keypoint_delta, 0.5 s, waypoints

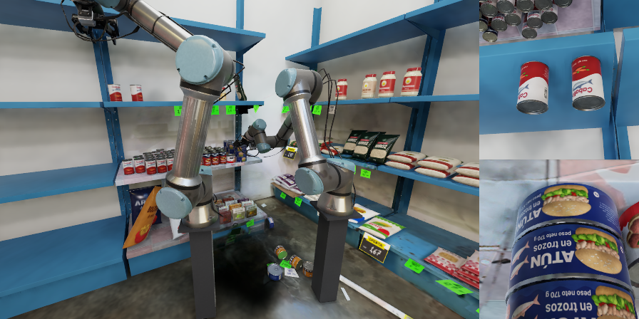R 5 286 1396, -37 58 73, -89 0 -46, 86. L -545 -257 908, -25 53 81, -96 0 -29, 66. Camera 794, 0 26 97, 100 1 0

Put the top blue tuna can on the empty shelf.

R502465493471500486527500515 L500500500496500499504500502
